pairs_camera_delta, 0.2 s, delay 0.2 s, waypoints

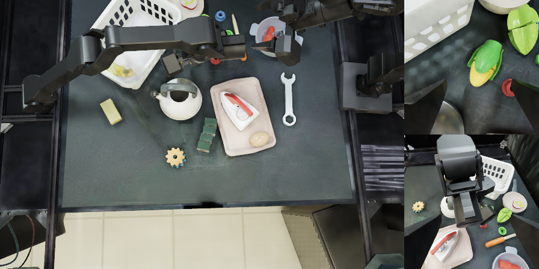R 121 -231 719, -76 4 65, 11 -98 19, 86. L -25 -227 956, -13 -17 98, 91 -42 5, 78. Camera 961, 0 -20 -98

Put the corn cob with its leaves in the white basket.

L: position x=+4 y=-6 z=+18 rotation rx=+0.0 ry=+0.0 rz=-0.9
